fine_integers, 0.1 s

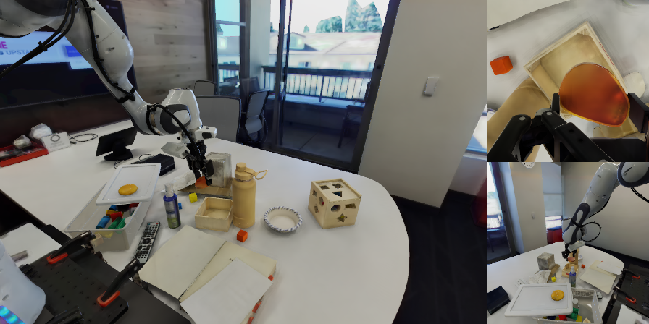R 598 -11 183, 2 -16 -99, 29 94 -15, 70. Camera -8 -532 643, 78 45 -44, 49 -87 -1
59846,-1146,18271,4565,30532,-2403,6954

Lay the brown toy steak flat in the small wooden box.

62401,-3490,9865,5818,30438,-2673,4659
